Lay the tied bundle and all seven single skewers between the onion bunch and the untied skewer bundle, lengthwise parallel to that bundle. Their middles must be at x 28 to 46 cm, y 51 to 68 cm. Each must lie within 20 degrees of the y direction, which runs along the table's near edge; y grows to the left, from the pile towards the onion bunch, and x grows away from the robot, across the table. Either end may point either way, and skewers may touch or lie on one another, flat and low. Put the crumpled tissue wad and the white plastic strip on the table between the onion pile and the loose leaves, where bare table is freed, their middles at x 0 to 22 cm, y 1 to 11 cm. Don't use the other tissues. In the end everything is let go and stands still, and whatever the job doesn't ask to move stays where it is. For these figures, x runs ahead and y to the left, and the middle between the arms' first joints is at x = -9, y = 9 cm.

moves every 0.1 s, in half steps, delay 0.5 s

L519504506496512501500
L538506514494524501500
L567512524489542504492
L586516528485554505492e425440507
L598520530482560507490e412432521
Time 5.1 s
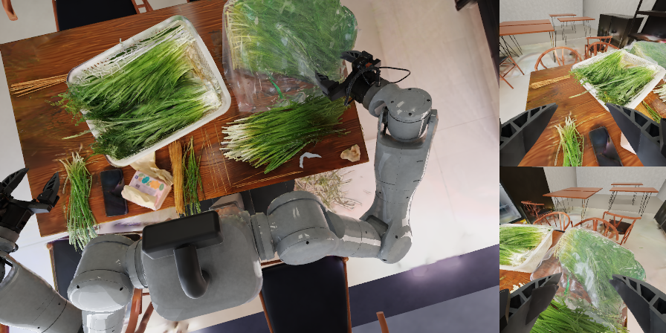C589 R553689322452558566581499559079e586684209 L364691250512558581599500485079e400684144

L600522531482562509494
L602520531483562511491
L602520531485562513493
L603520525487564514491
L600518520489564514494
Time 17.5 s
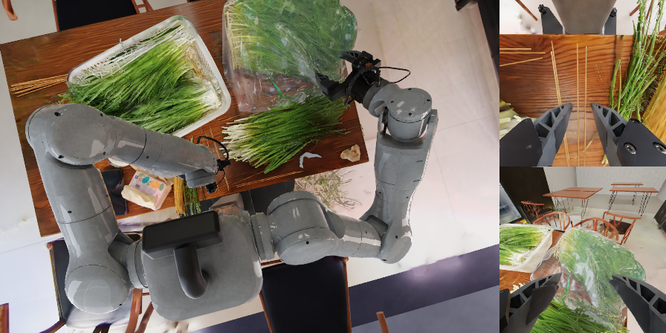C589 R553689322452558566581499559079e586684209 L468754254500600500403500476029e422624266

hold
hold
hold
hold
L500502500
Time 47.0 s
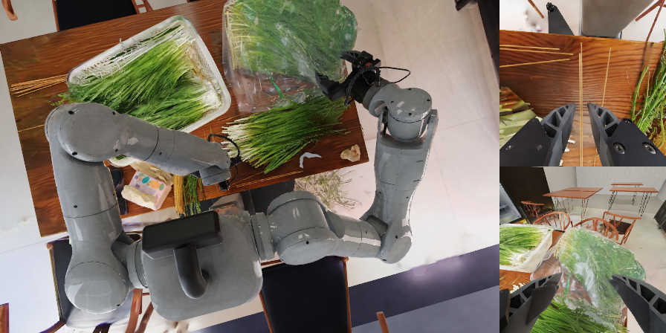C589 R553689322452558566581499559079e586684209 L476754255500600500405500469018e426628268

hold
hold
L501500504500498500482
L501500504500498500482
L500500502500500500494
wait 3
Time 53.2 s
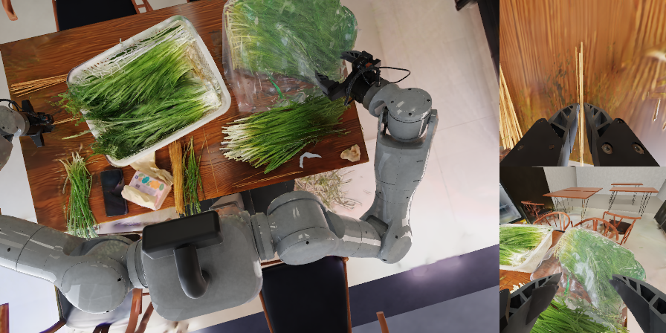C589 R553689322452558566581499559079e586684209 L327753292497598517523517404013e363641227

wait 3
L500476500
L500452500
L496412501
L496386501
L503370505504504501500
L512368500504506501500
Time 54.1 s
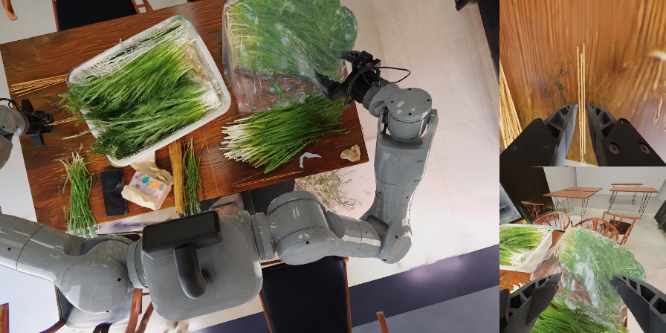C589 R553689322452558566581499559079e586684209 L328752293497599516523516404013e363639225

L547386489502520500500
L577404483500534500500
L607442475498544498500
L620468472498550500500e490514437
L630486465496552499505e490524447
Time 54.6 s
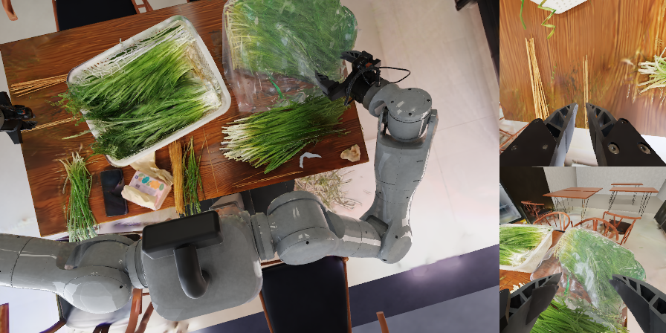C589 R553689322452558566581499559079e586684209 L328724291497599516520516403013e361629215

L632486472498552498505
L629488469498552502505
L628492465498552502500
L630494465496554501500
L627496467495554503500
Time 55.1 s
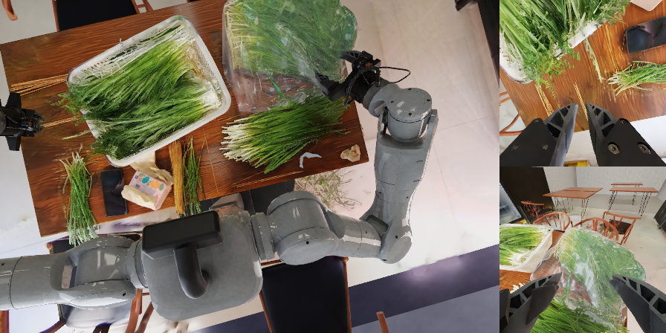C589 R553689322452558566581499559079e586684209 L358710283503599512477512404015e360625200

L626496471497556504500
L629500469497558504500
L628502471497560504500
L628504471497560504500
L626506473499560504500e536462581
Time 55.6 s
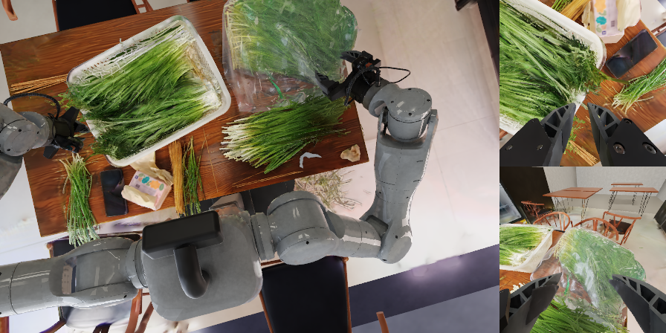C589 R553689322452558566581499559079e586684209 L391709275506600506434508425018e362622200

L628506475499562504500e547466591
L630506475498564502500
L629506477499564504500
L629508479501562504500
L629508477500564502500
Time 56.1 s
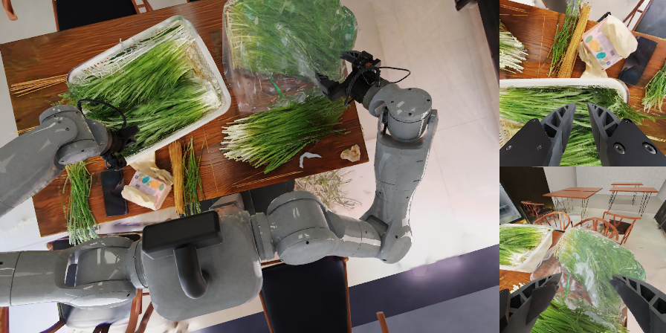C589 R553689322452558566581499559079e586684209 L424709268505600502405505469018e372610217

L627510477500564502500e595504593
L627514477502562502500e603516586
L626526471502562500500
L623536466500564500500
L613550456498562500500
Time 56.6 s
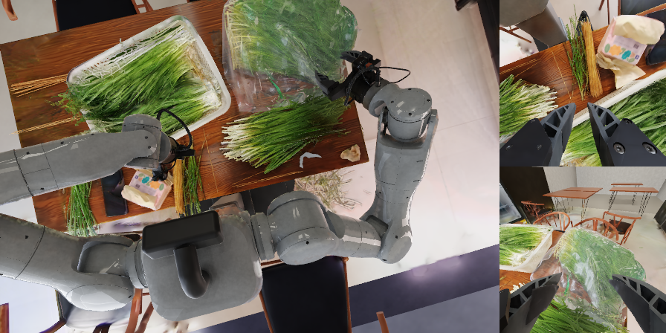C589 R553689322452558566581499559079e586684209 L454711263502600499402502521018e390605239

L606560452500560498500
L598570449498560500500
L597574446498558500500
L577586454498548500500
L555598460498538500500
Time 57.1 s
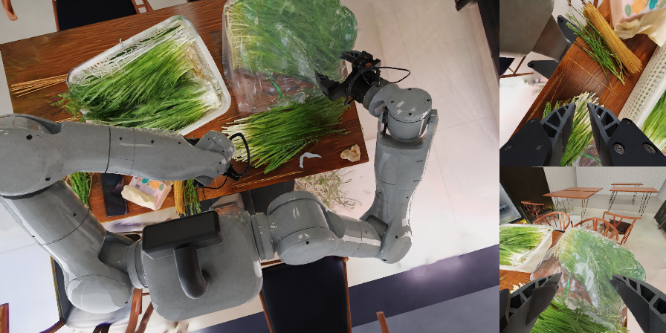C589 R553689322452558566581499559079e586684209 L485719255500600500430500572018e418611258

L525582477498522502500
L505564485498510502500
L500534498
L498510498
hold
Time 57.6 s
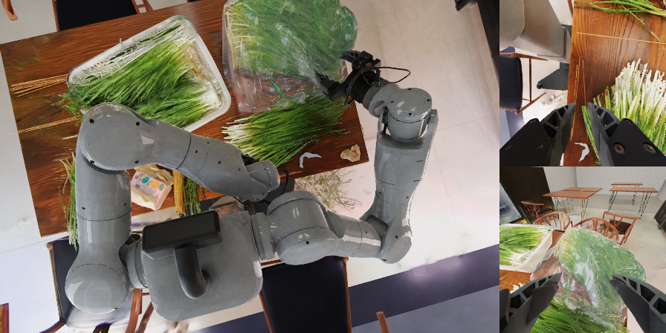C589 R553689322452558566581499559079e586684209 L507739244501600501472500596018e442627266

hold
hold
L498508502
L498514502
L498516500
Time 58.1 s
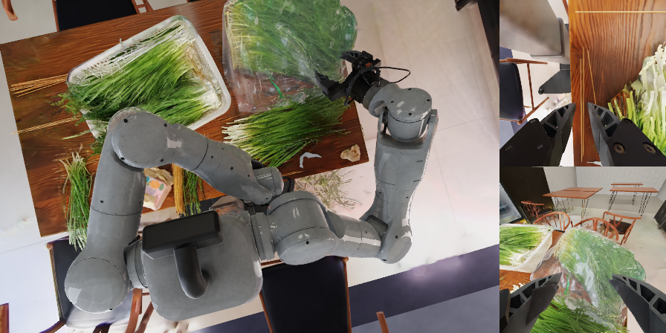C589 R553689322452558566581499559079e586684209 L508747242500600500477500597018e448635267

L498516500
L498516500e513500497
L498516500500498500500e513500495
L497516505
L499516504
L500512500
L500508500
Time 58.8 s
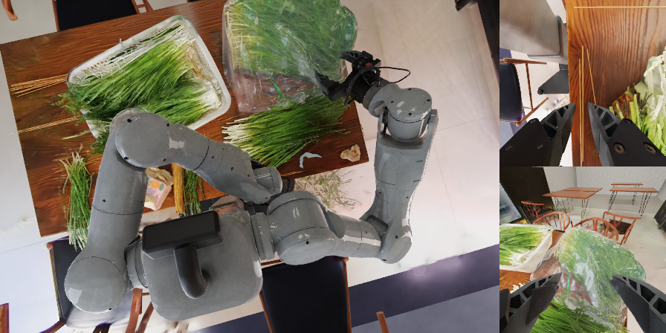C589 R553689322452558566581499559079e586684209 L508751242501600499476501597018e449637267

L500506500
L500506500
hold
hold
hold
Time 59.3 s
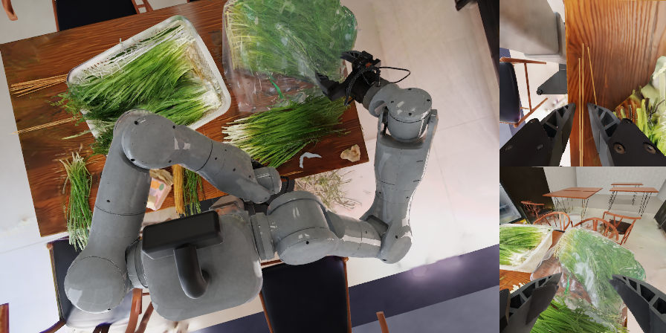C589 R553689322452558566581499559079e586684209 L508754243500600500476500597018e451638266

hold
L500502500
hold
L500502500500500500482
L500502500500500500482
L501502496500500500493
L498498500
L498496500
hold
L500480502
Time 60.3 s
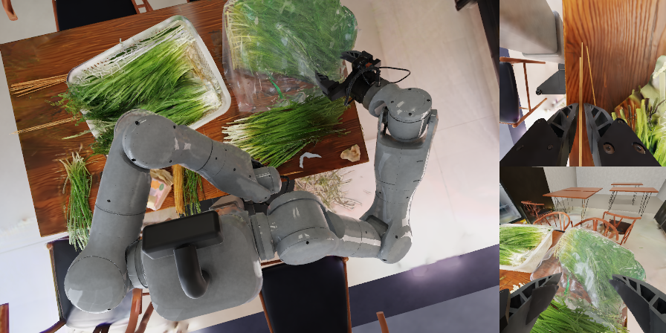C589 R553689322452558566581499559079e586684209 L508754243500600500476500597003e451638266

L500460502
L498446508
L496442511
L494448517
L492456519
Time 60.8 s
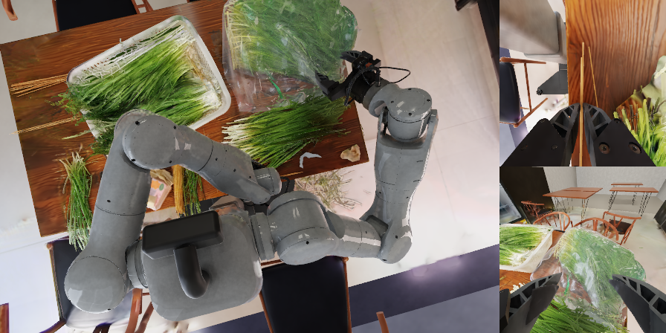C589 R553689322452558566581499559079e586684209 L508753242500600500476500597003e450636266

L494474511
L499492504
hold
hold
hold
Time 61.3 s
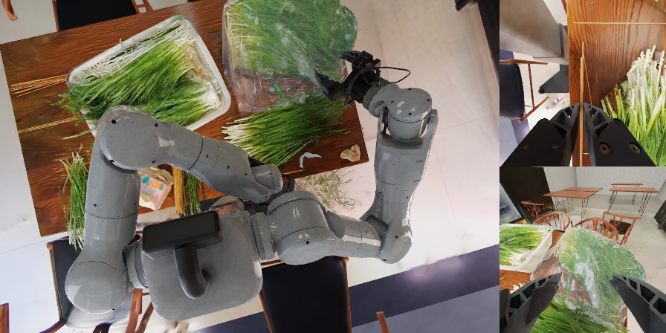C589 R553689322452558566581499559079e586684209 L506739245500600500476500597003e445629266

L490476508500490502498
L480454516500482502498
L464426536502466498498
L446406542502452498498
L431412547504442501498
L421426545504434501498
L412440543504432501498
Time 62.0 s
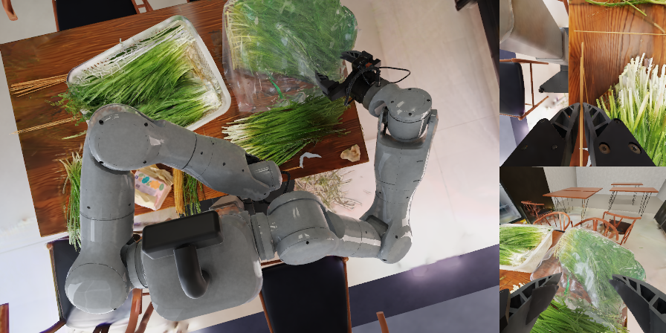C589 R553689322452558566581499559079e586684209 L504734246499600499469501595003e440623264

L406452540502434500498
L396464532502434500498
L388470528502432500498
L377480522500432498498
L371488521501432496498e375514423
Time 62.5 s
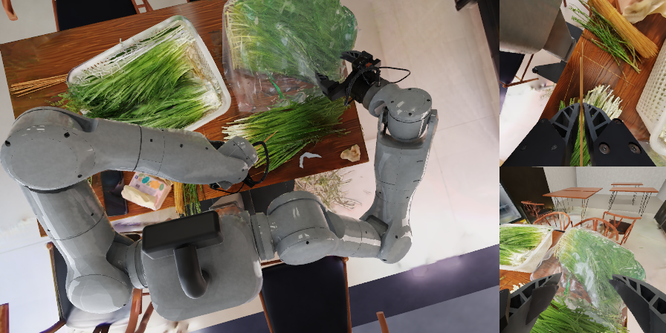C589 R553689322452558566581499559079e586684209 L486714257500600499423501564003e419607256

L367496514498432498498e378530416
L369498510499434496498
L369498510501434496498
L369498512501434496498
L369500514501436496498
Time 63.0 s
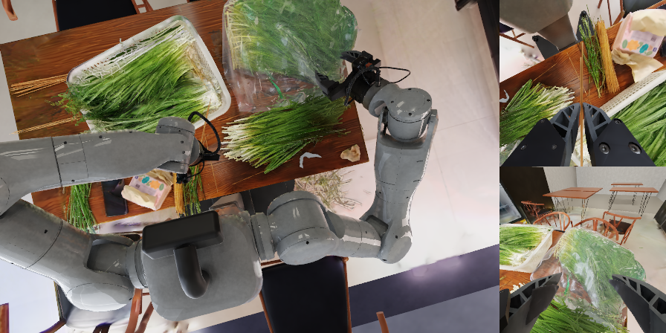C589 R553689322452558566581499559079e586684209 L457707264502600501400502506003e392602238

L370500518503438495498
L371500523503440495498e451580408
L370500525503442496498
L372500527505446497498
L372500529505448497498
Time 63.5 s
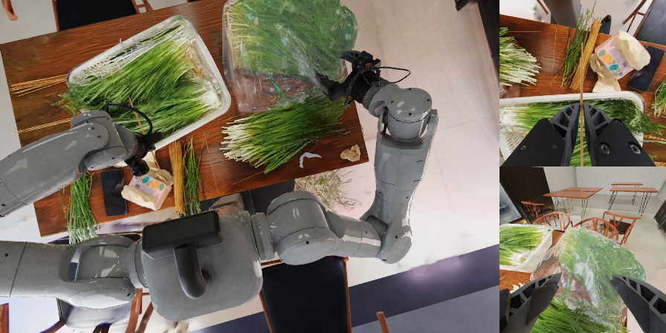C589 R553689322452558566581499559079e586684209 L419707268505600504417506444003e367616212

L373502533505450497498
L370504535505454497498
L370504535504456499498
L370506535504456499498e503480515
L371508533502456498498
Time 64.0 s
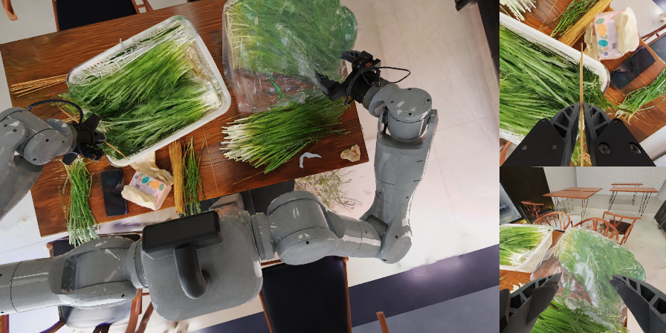C589 R553689322452558566581499559079e586684209 L385707275505599509454510412003e359630196

L367506532502458500498
L371522531502460502498
L375536532502460502498
L404576521500468500498
L430608512500476502498
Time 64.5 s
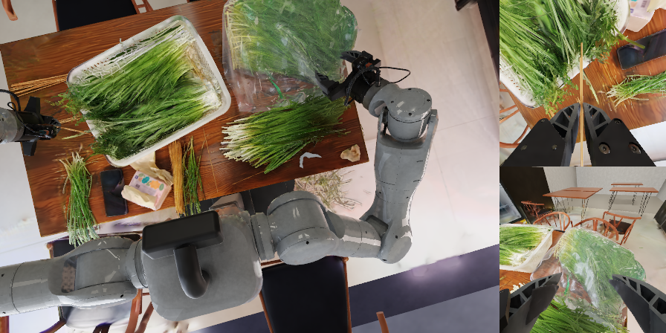C589 R553689322452558566581499559079e586684209 L356707284502599515488515402003e359632197

L466632497498486502498
L489638494496492499498
L500626490496496499498
L498610489e504548540
L502578492
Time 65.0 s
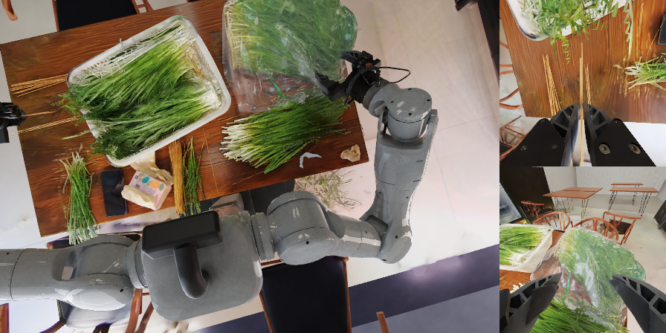C589 R553689322452558566581499559079e586684209 L329721292497598519518519404003e360630210

L501552494
L500524500498498500514
L500510498498498500510
L502502500500500500505
hold
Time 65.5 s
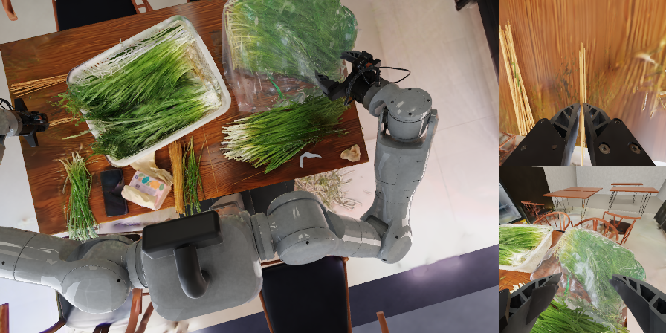C589 R553689322452558566581499559079e586684209 L327750291496598518522518404003e361639221

hold
hold
hold
hold
hold
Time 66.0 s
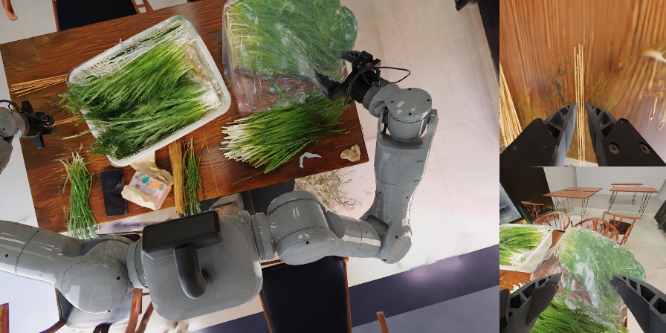C589 R553689322452558566581499559079e586684209 L327752292496598517522518404013e361641222

hold
L498476500
L498452500
L497412504
L499388504
L505372507502504500500
L512370502502506500500
L546386495502518498500
L576402487500532498500
L604438479498544498500
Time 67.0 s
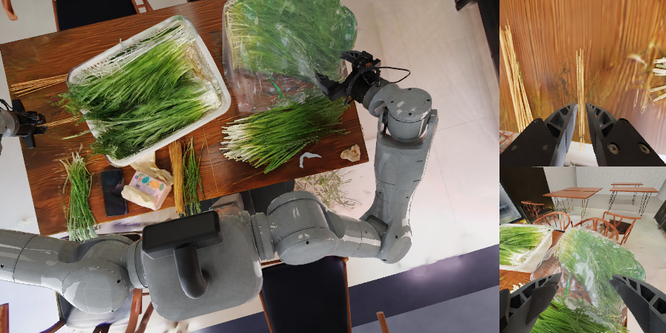C589 R553689322452558566581499559079e586684209 L327737290496599516522516404013e360636216

L619466475498550500500
L627484469496552499500
L626488471496552499500
L627492469496552501500
L627492467496552501500
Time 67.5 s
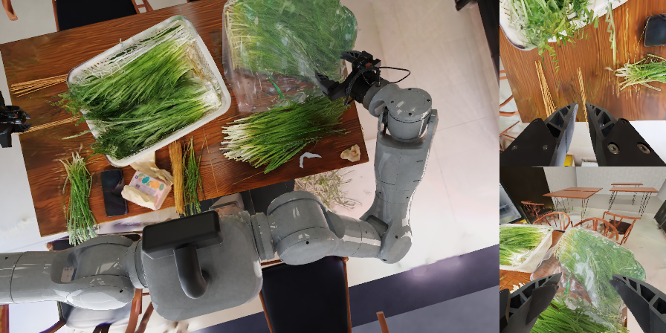C589 R553689322452558566581499559079e586684209 L341712287499599515501515401013e359630203

L627494469496554501504
L623494470497554504500
L624496470497556504500
L624500470495558503500
L624502470495558503500
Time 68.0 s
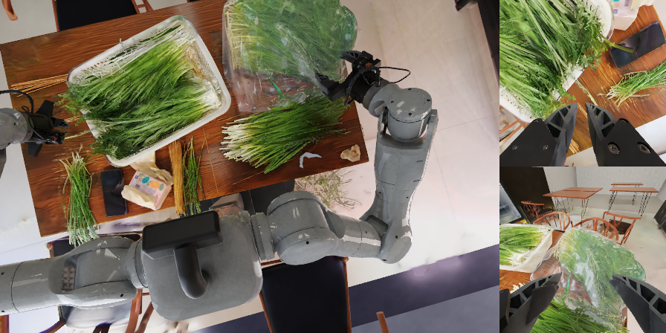C589 R553689322452558566581499559079e586684209 L374709278505599509456510411013e359630196

L626504471497558504500
L626504471497560504500
L624506472497560505500
L625508477497560505500
L625508477497562504500
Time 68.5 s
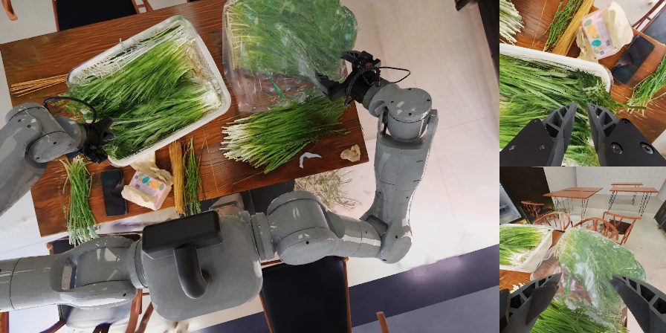C589 R553689322452558566581499559079e586684209 L409708271506600504415507448016e364620207

L626508475497562504500e577480604
L625508477499562504500e587490602
L629510479500562502500
L627512479500562502500
L623524476502560502500
